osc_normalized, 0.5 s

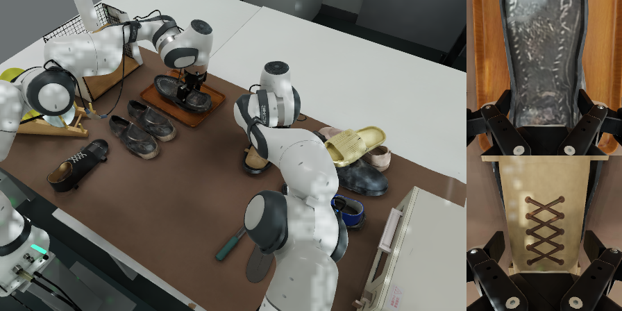R 729 -79 35, 9 1 -100, -8 100 0, 87. L 745 282 47, 1 24 -97, 100 -8 -1, 84. Camera -6 -375 965, 51 31 -80, 52 -85 1

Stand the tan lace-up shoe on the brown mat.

[0.000, 0.000, -0.006, 0.000, 0.000, 0.000, -1.00, -0.001, 0.002, 0.001, 0.000, 0.000, 0.000, -0.01]
